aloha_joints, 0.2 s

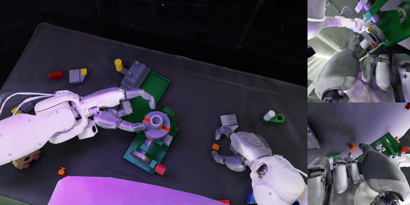R joints 45 -60 16 101 -100 -4 -15, 414 -137 28, 5 50 -86, -99 11 0, 38, tips -47 -70 201, -43 -115 201, -21 -75 99, -2 -79 92, 15 -87 82. L joints 47 -58 19 95 -67 -2 29, 401 76 185, -19 -95 -27, 98 -20 0, 45, tips -51 70 199, -49 125 200, -20 75 102, 0 77 96, 19 83 84. Camera 187 3 796, 38 9 -92, 24 -97 0
[0.817, -1.008, 0.332, 1.649, -1.165, -0.042, 0.498, 0.47, -0.051, 0.070, 0.199, -0.049, 0.125, 0.200, -0.020, 0.075, 0.102, 0.000, 0.077, 0.096, 0.019, 0.083, 0.084, 0.792, -1.053, 0.282, 1.760, -1.751, -0.062, -0.263, 0.40, -0.047, -0.070, 0.201, -0.043, -0.115, 0.201, -0.021, -0.075, 0.099, -0.002, -0.079, 0.092, 0.015, -0.087, 0.082]

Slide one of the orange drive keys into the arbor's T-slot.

[0.817, -1.008, 0.332, 1.649, -1.165, -0.042, 0.498, 0.49, -0.051, 0.071, 0.199, -0.049, 0.125, 0.200, -0.020, 0.075, 0.102, 0.000, 0.077, 0.095, 0.019, 0.083, 0.084, 0.790, -1.044, 0.280, 1.749, -1.755, -0.067, -0.264, 0.42, -0.047, -0.070, 0.201, -0.043, -0.114, 0.200, -0.021, -0.075, 0.099, -0.002, -0.079, 0.093, 0.015, -0.087, 0.082]
